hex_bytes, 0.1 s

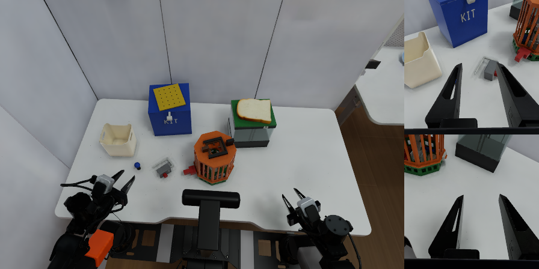R 293 766 268, -31 27 91, 89 -24 38, 41. L -244 737 321, 43 23 87, 89 8 -46, 40. Camera 933, 0 84 55, 100 0 0

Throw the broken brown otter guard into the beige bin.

82C7DF8218787DB7C494283C84C85976A7C583C939
